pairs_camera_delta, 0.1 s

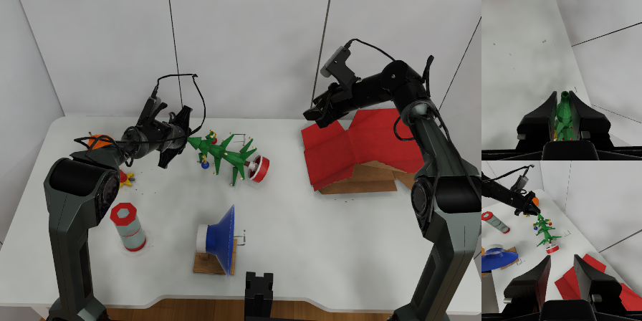R 167 -119 971, -59 13 79, 55 -65 52, 41. L -154 -59 1124, 13 -1 99, 42 -90 -7, 21. Camera 980, 0 -62 -79

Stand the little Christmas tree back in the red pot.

R: grip=-1 | L: position x=+2 y=+0 z=+4 rotation rx=+0.4 ry=+0.1 rz=+0.1 grip=-21
